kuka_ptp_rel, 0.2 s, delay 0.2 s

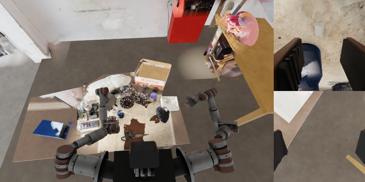R joints -71 47 101 -119 49 121 -15, 466 -451 173, 28 2 -96, 62 -77 16, 72. L joints -129 -114 68 -81 9 117 -67, 492 238 65, -13 -35 -93, 88 -48 6, 36. Camera -33 14 1336, 48 0 -88, -4 -100 -2

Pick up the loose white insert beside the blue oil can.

L: PTP_REL {A1 2.60, A2 1.26, A3 3.80, A4 0.45, A5 -3.72, A6 -1.96, A7 -2.97}
